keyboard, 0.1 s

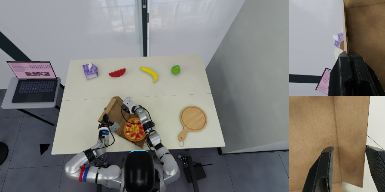R -153 964 394, -73 48 50, 57 1 82, 36. L -245 880 293, -5 18 98, 30 94 -16, 2. Camera 1062, -1 90 43, 100 2 0

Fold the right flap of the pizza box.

R> a1 s3 q1 L> a1 f1 x2
